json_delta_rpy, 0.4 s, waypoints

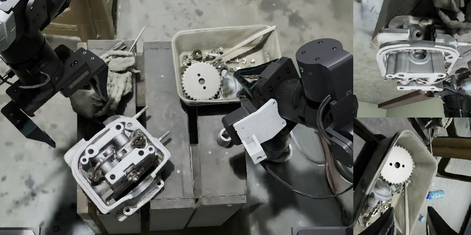R 245 -117 125, 49 55 -68, 47 48 74, 31. L 182 139 152, -36 -35 -86, 70 -71 0, 98. Camera -61 38 941, 29 -6 -95, -1 -100 5

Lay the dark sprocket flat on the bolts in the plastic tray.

{"right": {"position": {"x": 3.2, "y": 3.9, "z": 22.6}, "rotation": {"roll": 2.0, "pitch": -2.8, "yaw": 1.4}, "grip": 0.32}, "left": {"position": {"x": 0.2, "y": 9.1, "z": 10.3}, "rotation": {"roll": 0.9, "pitch": -0.9, "yaw": 0.0}, "grip": 1.00}}
